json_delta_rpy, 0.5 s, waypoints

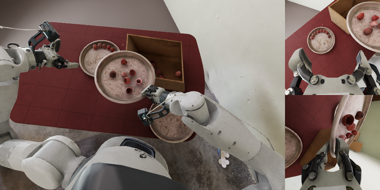R 364 103 258, 14 76 -63, 26 59 77, 12. L 355 446 329, 73 -32 -61, -39 -92 1, 126. Camera 151 17 899, 29 14 -95, 44 -90 0

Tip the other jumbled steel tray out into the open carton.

{"right": {"position": {"x": 25.4, "y": -9.1, "z": 8.6}, "rotation": {"roll": 3.6, "pitch": 12.6, "yaw": -3.7}, "grip": 0.00}}
